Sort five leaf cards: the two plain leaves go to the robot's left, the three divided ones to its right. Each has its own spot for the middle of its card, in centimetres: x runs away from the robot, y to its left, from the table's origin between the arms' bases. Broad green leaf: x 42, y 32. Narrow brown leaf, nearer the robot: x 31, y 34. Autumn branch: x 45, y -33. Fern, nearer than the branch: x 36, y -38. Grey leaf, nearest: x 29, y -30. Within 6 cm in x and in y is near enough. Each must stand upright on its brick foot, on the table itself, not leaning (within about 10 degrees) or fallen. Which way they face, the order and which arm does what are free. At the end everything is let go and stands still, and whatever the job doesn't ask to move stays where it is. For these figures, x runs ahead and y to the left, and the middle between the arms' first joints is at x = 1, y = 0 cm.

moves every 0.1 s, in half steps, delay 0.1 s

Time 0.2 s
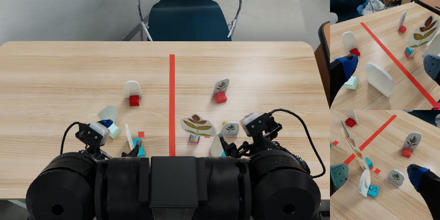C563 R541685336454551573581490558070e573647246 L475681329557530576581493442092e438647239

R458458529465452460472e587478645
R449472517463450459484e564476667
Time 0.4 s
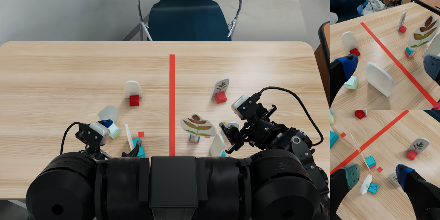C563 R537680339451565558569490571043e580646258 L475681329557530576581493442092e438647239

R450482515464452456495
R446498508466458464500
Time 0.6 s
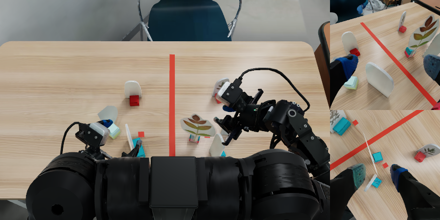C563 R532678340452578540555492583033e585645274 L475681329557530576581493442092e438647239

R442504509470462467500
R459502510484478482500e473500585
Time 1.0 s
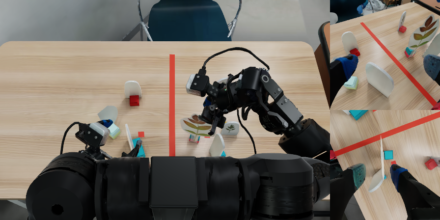C563 R522678341460590517535498594033e580648295 L475681329557530576581493442092e438647239

R508504500
R504504499
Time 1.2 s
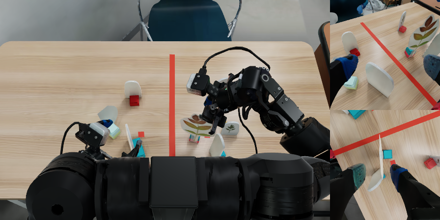C563 R522678341460590517535498594033e580647295 L475681329557530576581493442092e438647239

R506506500
R504504501
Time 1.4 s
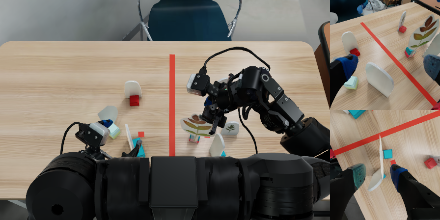C563 R523678341461590517535498594033e580647295 L475681329557530576581493442092e438647239

hold
hold
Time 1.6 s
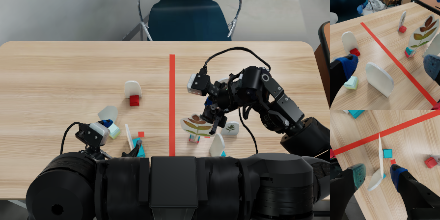C563 R523679341461590517535498594033e580647295 L475681329557530576581493442092e438647239

hold
R491532505500492500500
R482562509500482500500
R481572499498484501500
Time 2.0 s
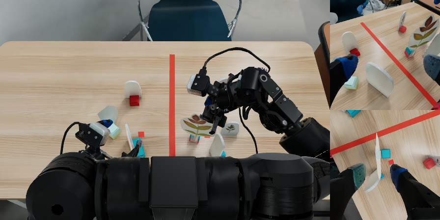C563 R523682342461591516532497595033e579648295 L475681329557530576581493442092e438647239

R489566497498494501500e500502500
R494538495498498501468e507488504
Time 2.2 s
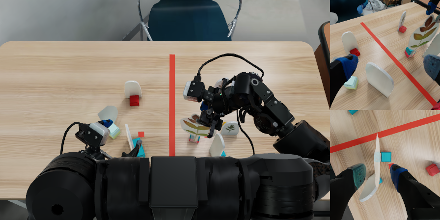C563 R521689342460590514528497596033e578650295 L475681329557530576581493442092e438647239

R504514499499500498468
R502496508502500499481
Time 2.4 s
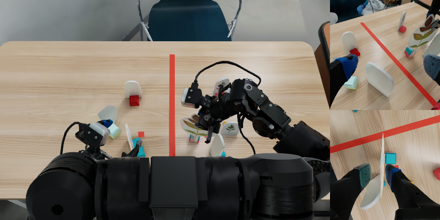C563 R520693341460591512527499596010e579649295 L475681329557530576581493442092e438647239

R499498504
R499482502
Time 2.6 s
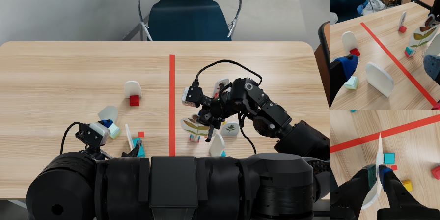C563 R521693342460591513528498596001e579648295 L475681329557530576581493442092e438647239

R498466501e514476513
R497448503e518466518
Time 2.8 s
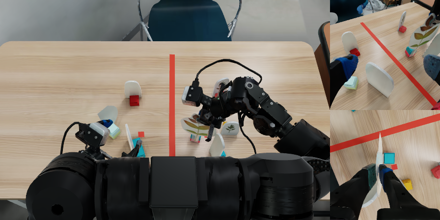C563 R521691341460591512527499596001e579647296 L475681329557530576581493442092e438647239

R501440504
R499460502
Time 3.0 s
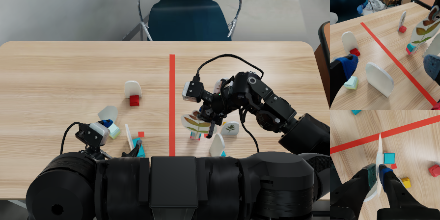C563 R521686341460591512527499596001e581644298 L475681329557530576581493442092e438647239

R499484504
R501496502
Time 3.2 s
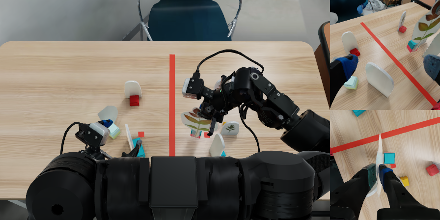C563 R520683341460591512527499596001e581643299 L475681329557530576581493442092e438647239

R499496502
R499496502
R499496502
R499496502
hold
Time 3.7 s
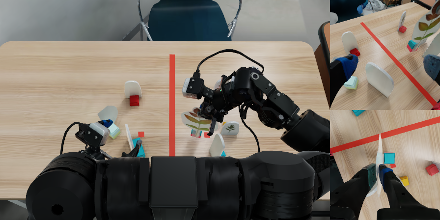C563 R521683342460591513527498596001e581643299 L475681329557530576581493442092e438647239

hold
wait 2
R525496520500510500500 L481510520495500504460
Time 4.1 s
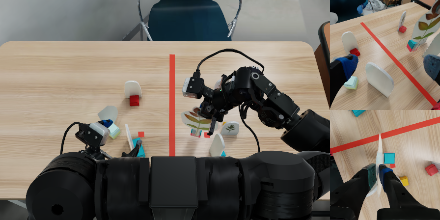C563 R521683342460591513527498596001e581643299 L475681329557530576581493442092e437647239

R550490542500520500500 L464522540488498508460
R589490570502542499500 L434530567475496520467
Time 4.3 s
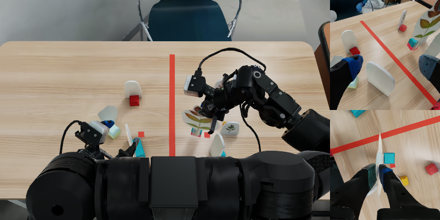C563 R523682344460591514531499595001e582642298 L473682331557533575581492442069e436648241

R606490583500556500500 L418534583462496528486e433512597
R619490586499568498500e518472497 L413536588465496531495e435506611
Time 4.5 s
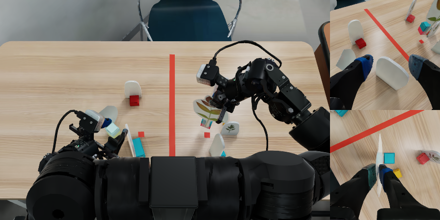C563 R532681351463591520545498589001e584640297 L467686338553546571583491444048e432650248

R617486584500572500500e511478503 L421546579465496531500
R620488581499574498500 L442546559473496521500
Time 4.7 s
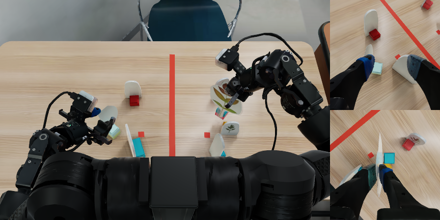C563 R543680360469591529565498576001e585638297 L458690346546560565584493446046e426651259

R614494577500576500500 L456536548485496513500
R615504579500576500500 L480524523493498504500
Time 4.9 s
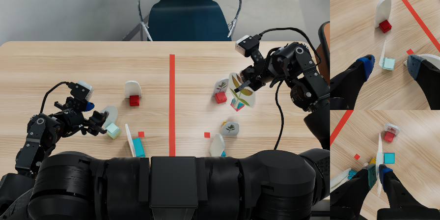C563 R555678368478591536583498556001e585637299 L453694352541568561585494448046e425652266

R615516579500574500500 L492508509
R606536571500562500500
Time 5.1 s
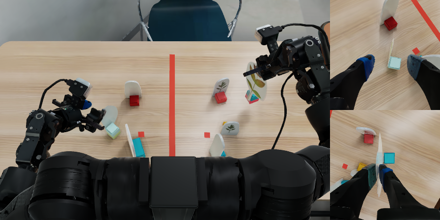C563 R567679376488591540595498532001e583637302 L451696354540570559586494449046e425652269

R595550562500552500500 Le491490505
R560560534496534501500 Le489490505
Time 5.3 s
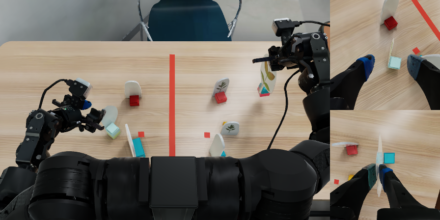C563 R577682384497590543599498511001e580637306 L451696354540570559586494449046e424652269

R531560514496520501500
R509544503498508499500
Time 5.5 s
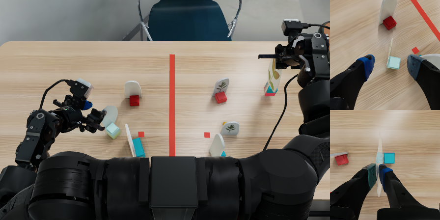C563 R582688387501590543600499500001e577638310 L451696353540570559586494449046e424652269

R504530499
R499516498499498498540
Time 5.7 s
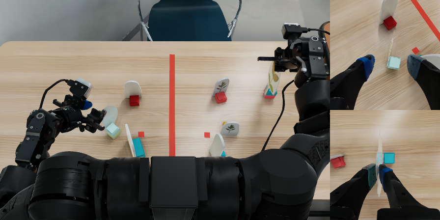C563 R583691387502590543600499497001e575638311 L451696354540570559586494449046e424652269

R499512496498498499540
R499508498498498499535
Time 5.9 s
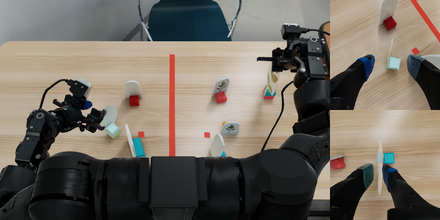C563 R583692388502590543600499497021e575638311 L451696354541570559586494449046e424652270

R499508496498498499515
R499506496
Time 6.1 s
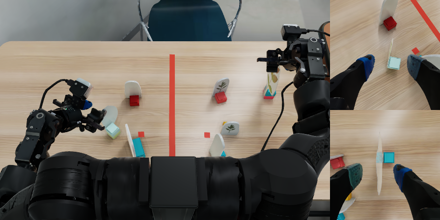C563 R583692387502591542600499497043e575638311 L451696354540570559586494449046e423651270

R499504498
hold
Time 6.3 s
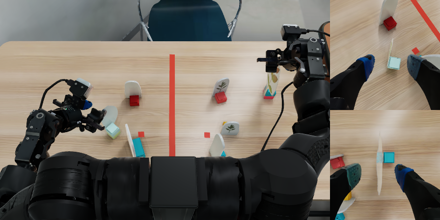C563 R583692387502591542600499498045e575638311 L451696354540570559586494449046e423651270

hold
hold
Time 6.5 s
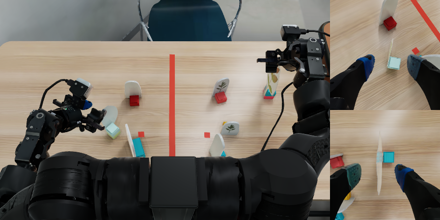C563 R583693387502591542600499498045e575638311 L451696354540570559586494449046e423651270

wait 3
R501476496 L505526509
R500452494 L510552520
R503428480 L514562511
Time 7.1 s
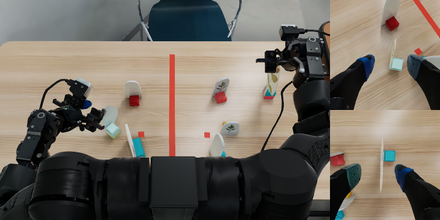C563 R582691386502591541600498500045e576638311 L451699355539570560586495449046e424652271

R504418465 L509556503
R503434460 L504534499498500501460
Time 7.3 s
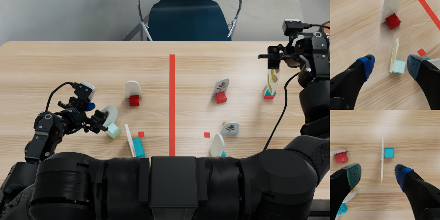C563 R582683384502591541600498499045e579637308 L452705356540570560586495449046e427655273

R500458458 L504514499498500501460
R499480475 L504500501500502500468e491492505
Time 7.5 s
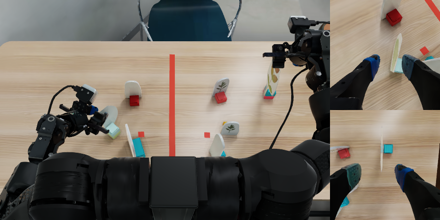C563 R583678380502591542600498499045e583636304 L452708356539570559586494450021e427656273

R503492491 L504500499499502498488e489490505
R503496497 L499502496
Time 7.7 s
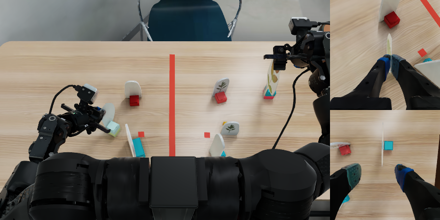C563 R582676378502591542600498500045e584635302 L453708356541569559586493449001e427655274

R504496499 L498504499
R504496499 L501488498
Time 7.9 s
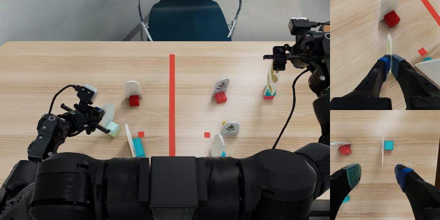C563 R582676378502591542600498500045e584635302 L453708356541570559585493449001e426655274

R504496499 L499470498
R504496499 L502448501
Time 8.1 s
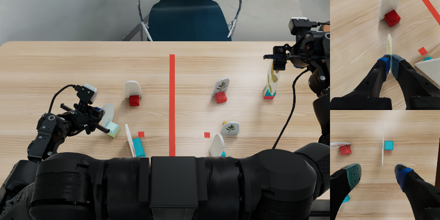C563 R582676378502591542600498500045e584635302 L453706356540570558586493449001e426654274

L502440499
L502460499
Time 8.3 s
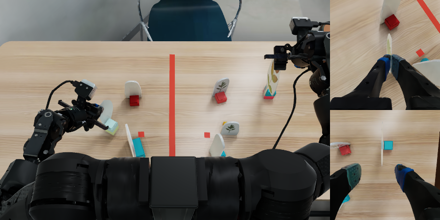C563 R583676378502591542600498499045e584635302 L452701357540570559586494449001e425653273

L504484499
L505498496
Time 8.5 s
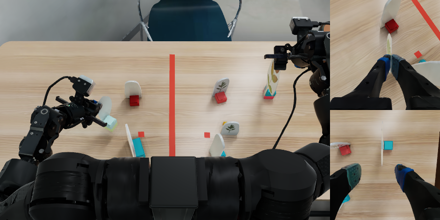C563 R583676378502591542600498499045e584635302 L452698357540570559586494449001e424652273

L503498497
L503498497
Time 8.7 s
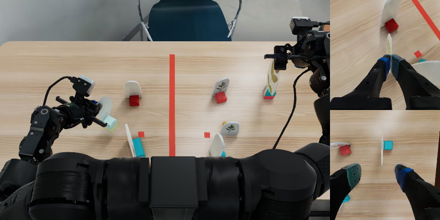C563 R583676378502591542600498499045e584635302 L452698357540570559586494449001e424652273

L503498497
L504500499
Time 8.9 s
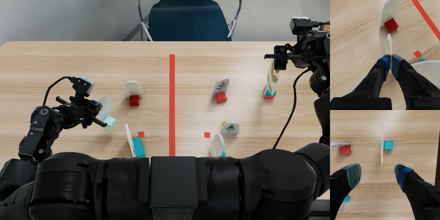C563 R583676378502591542600498499045e584635302 L452698357540570559586494449001e423652273

hold
hold
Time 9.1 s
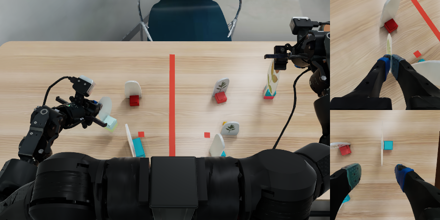C563 R583676378502591542600498499045e584635301 L452698357540570559586494449001e423652273

R469504486502498501500 L480496516500490500500
R438508474505496503500 L455492532500482500500
R396516458509488503500 L424488552501462502500
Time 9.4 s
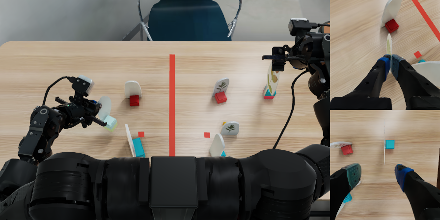C563 R579676376502590543600499498045e585636300 L451698358539570560587493452001e423652273

R375520449513484502500 L403484568502446501500
R360522441516478504500 L401494573502438499500
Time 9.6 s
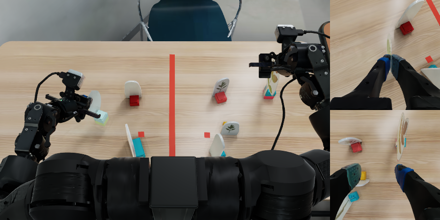C563 R569678372499589546600500501045e586638296 L442697363528571565594495465001e424652276

R357522440518478505500 L404506570501434498500
R355522439519476507500 L417530558499444498500
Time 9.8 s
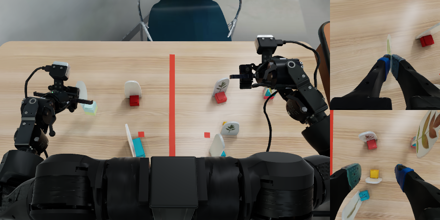C563 R556679367495585552600501507045e586640293 L432696370513570570599494487001e426654279

R350522438519472509500 L433546547499456498500
R350518438519472509500e453568481 L460550526499472498500
